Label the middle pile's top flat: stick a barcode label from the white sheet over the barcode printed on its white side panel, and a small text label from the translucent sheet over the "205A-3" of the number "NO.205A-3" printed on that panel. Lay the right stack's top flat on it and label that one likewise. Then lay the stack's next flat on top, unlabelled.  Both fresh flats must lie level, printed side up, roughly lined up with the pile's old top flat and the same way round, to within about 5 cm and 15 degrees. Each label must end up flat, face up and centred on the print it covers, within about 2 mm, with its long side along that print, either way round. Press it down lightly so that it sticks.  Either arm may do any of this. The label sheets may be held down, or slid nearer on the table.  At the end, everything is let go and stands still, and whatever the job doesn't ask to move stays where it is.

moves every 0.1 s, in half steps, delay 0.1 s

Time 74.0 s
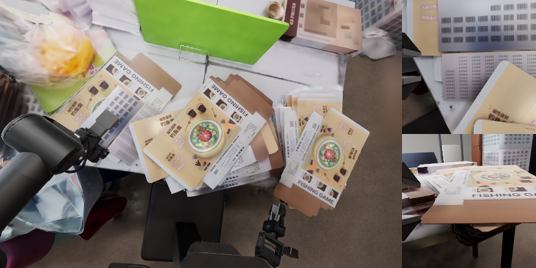C578 R626711202550533580482594472035e586635099 L438690263500600500581500441024e410609204

R509572517542500474500e529610558
R515560526537500479500e544600563
R517536538524498488500
R518522542513498496500
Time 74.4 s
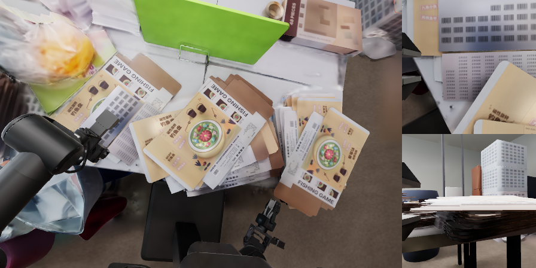C578 R628722205554501584499600500035e590652109 L438690263500600500581500441024e410609204

R521506539508500499500
R523502537e548520520
R514498522500500500465e545510510
R499494514502496500465
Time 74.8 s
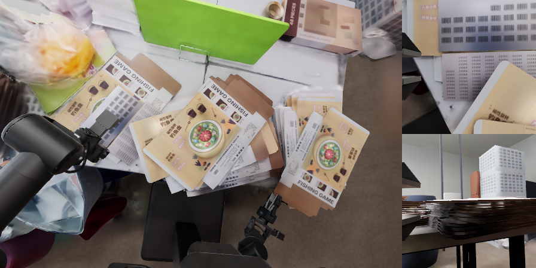C578 R632724211554497584500600504030e595658114 L438690263500600500581500441024e410609204

R496500503500500502477
hold
hold
hold
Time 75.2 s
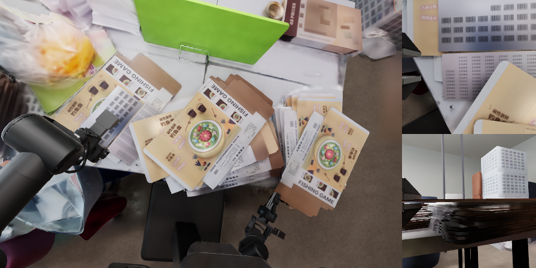C578 R632723212553496585500600504005e597658114 L438690263500600500581500441024e410609204

hold
hold
hold
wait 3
R503488485502496498497
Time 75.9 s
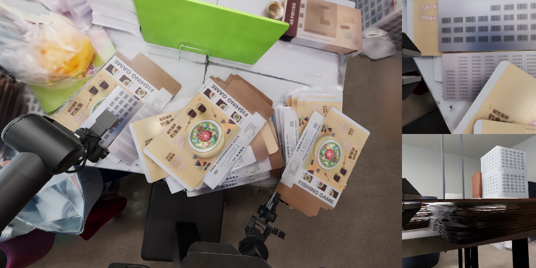C578 R632724212553497584500600504005e598658114 L438690263500600500581500441024e410609204

R509476472502492498497
R517482448502486498497e562456471
R523490433501482496497e572452473
R523500425497478496497
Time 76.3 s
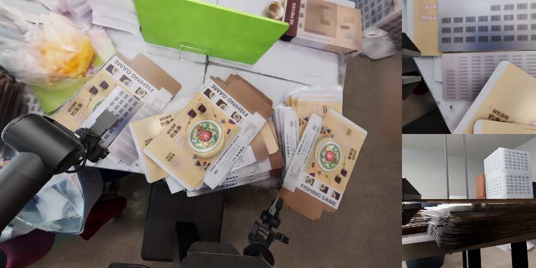C578 R634721206548495588499600506005e604653110 L438690263500600500581500441024e410609204

R525504422497480496497
R527504422499480494497
R527504422499480496497
R527504422497480496497
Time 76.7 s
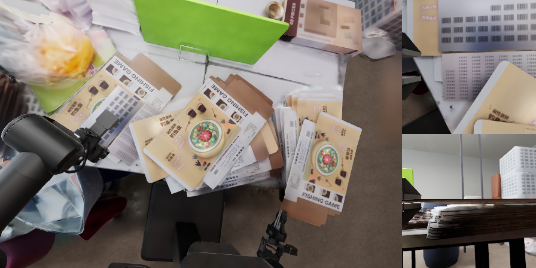C578 R638721190535495593499600506005e615645107 L438690263500600500581500441024e410609204

R527504422497480496497
R527504422499480496497
R527504422499480496497
R525506426497480496497
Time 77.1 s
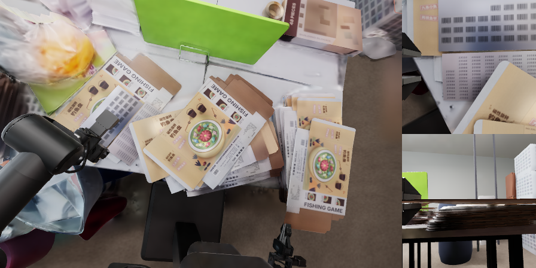C578 R643722175522494597499600506005e622641108 L438690263500600500581500441024e410609204

R524506429498480498497
R520510442500482498497e509518515
R518514452500486498497e499526516
R521514458499490496497
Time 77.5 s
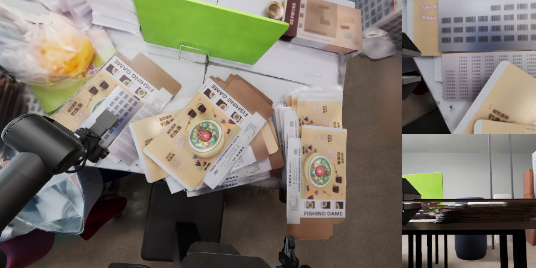C578 R646724161509495599499600505005e627642111 L438690263500600500581500441024e410609204

R519514460499488496497
R510508478500492498497
R506504497
hold
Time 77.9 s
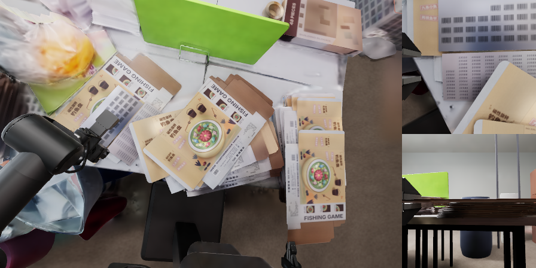C578 R649726155504496600500600504005e627646114 L438690263500600500581500441024e410609204

hold
hold
hold
R500498500500500500531
R500498500500500500531
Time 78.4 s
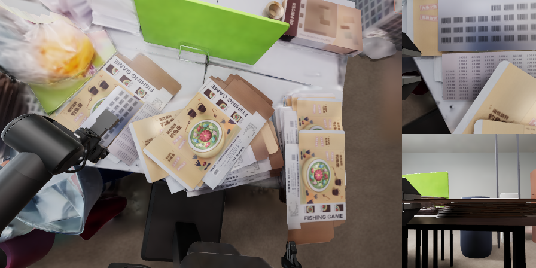C578 R649726155504496600500600504007e627646114 L438690263500600500581500441024e410609204

R500498500500500500524
R502500500500500500507
hold
hold
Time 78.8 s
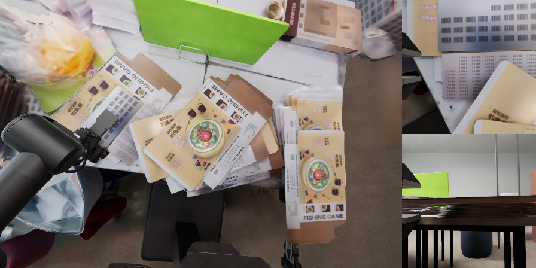C578 R649726155504496600499600504034e626646113 L438690263500600500581500441024e410609204

hold
R485500509498528500500
R471498517496554501500
R451494513497566505500
R458492516498566502500
R471492530500568502500
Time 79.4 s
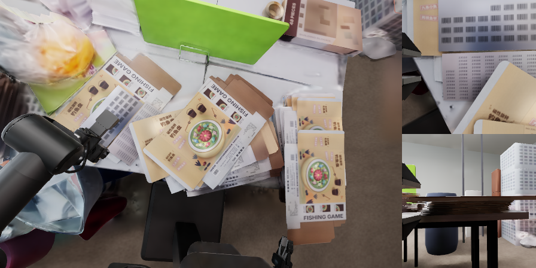C578 R644727158540499592500600501034e611642105 L438690263500600500581500441024e410609204

R481492540500568500500
R496492560502568500500
R509494576502568502500
R515492583506566501500e477574555
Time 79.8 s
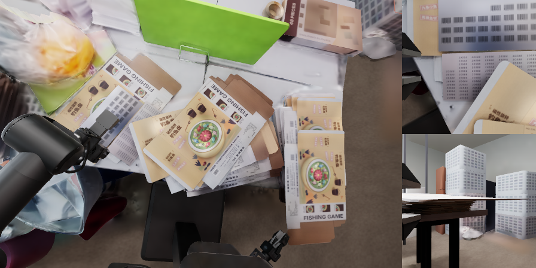C578 R641726166578501562501600497034e589646105 L438690263500600500581500441024e410609204

R509494586506560501500e504588570
R514496577504534501500
R523494561506514501500
R530500533502506500500
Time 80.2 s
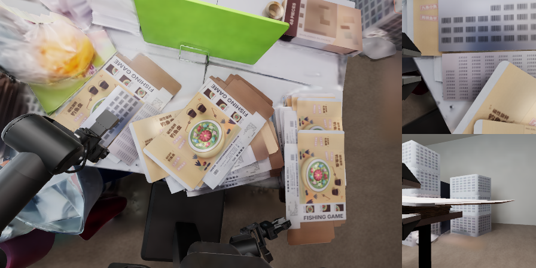C578 R645725180595500532500600499034e588659115 L438690263500600500581500441024e410609204

R534500529e546520518
R521500517500500500466e542510509
R506496513500498498466
R496500503500500500478
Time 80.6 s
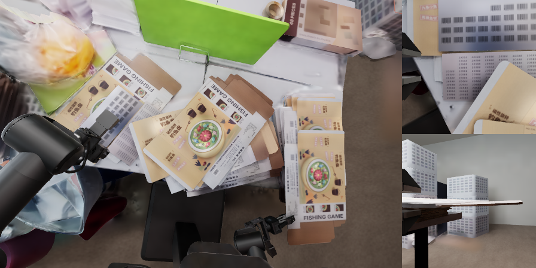C578 R650725184595499530501600500014e593662118 L438690263500600500581500441024e410609204

hold
R498504498
R498504498
R498504498
R498504498
R498504498
R500504498
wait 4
R500478498
R500454498502498498496
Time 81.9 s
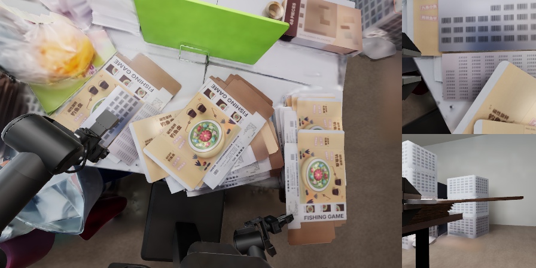C578 R650725185595500530500600500006e593662118 L438690263500600500581500441024e410609204

R500426498503496495496
R502412500503496495497e538462465
R500398510505490493497e553460466
R498398521505484493497
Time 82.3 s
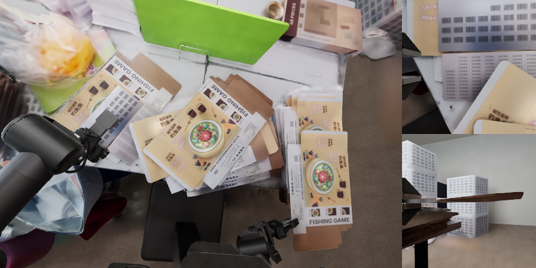C578 R650713183595500531500600499005e597656113 L438690263500600500581500441024e410609204

R485418543503474495497
R477434567503464495497
R470448585504454497497
R468456593504448499497
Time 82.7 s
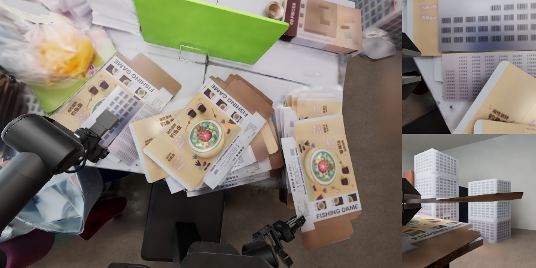C578 R646700192587500550501600499005e610650110 L438690263500600500581500441024e410609204

R466466595504446497497
R464472596506446497497
R464478594506446499497e584478540
R464478594508446497497e579476543
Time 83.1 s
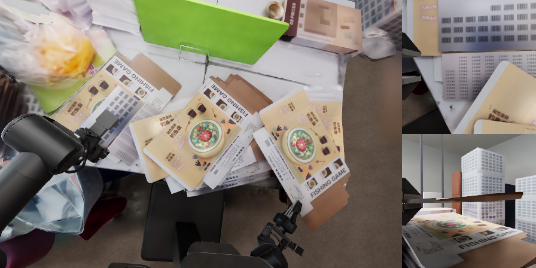C578 R639696210563501578499600499005e631645116 L438690263500600500581500441024e410609204

R465484590506448497497
R466484591506446497497
R464480594508446497497
R466480591508446497497
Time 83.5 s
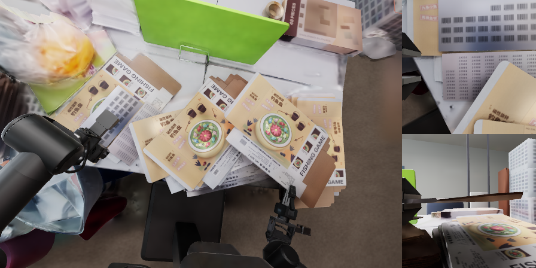C578 R632697227530502595499600498005e646639126 L438690263500600500581500441024e410609204

R466480591508446499497
R468480591508448499497e546474565
R466480591508448497497e535482561
R468480591508448497497
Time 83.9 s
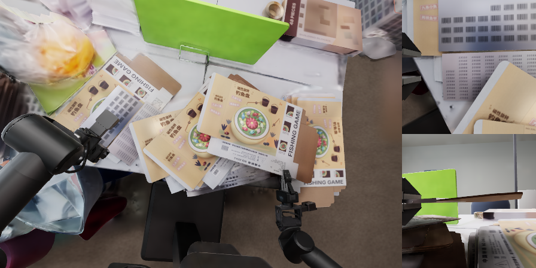C578 R625697244493501600499600499005e658634140 L438690263500600500581500441024e410609204

R468480593508446499497
R468478591508446499497
R469478591508448499497
R470478595508450499497
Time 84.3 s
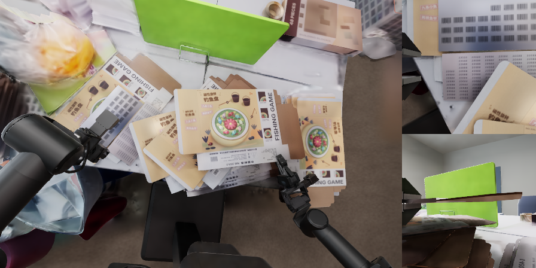C578 R617697260456501590499600498005e661636153 L438690263500600500581500441024e410609204

R470480595508450501497
R473478596508450501497
R473480598506450501497
R474478602506452501497
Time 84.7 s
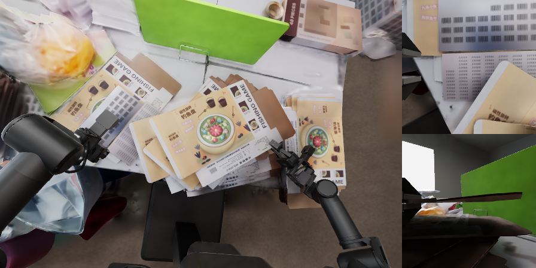C578 R611698275425502567500600498005e655647174 L438690263500600500581500441024e410609204

R472480603506452501497
R473492588505464503497
R480476573502470500497
R491474538502484498497
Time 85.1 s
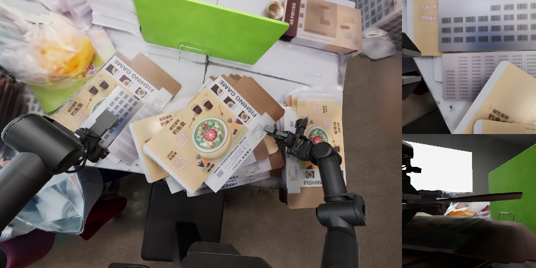C578 R605700291409499541499600499005e639648211 L438690263500600500581500441024e410609204

R500472522502494498497e469476542
R505488505
R496492503
R498490502e511500494
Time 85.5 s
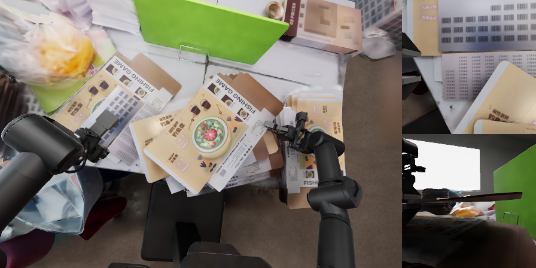C578 R605697294407501537501600499005e629643224 L438690263500600500581500441024e410609204

R500490500e515500491
R495482507503502508497e514502489
R497486507503502506497
hold
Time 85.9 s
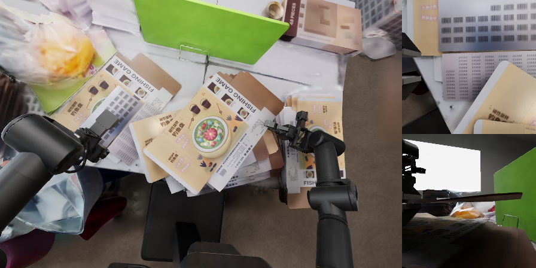C578 R605696295407500537500600500005e629643223 L438690263500600500581500441024e410609204

R501504496
hold
hold
hold
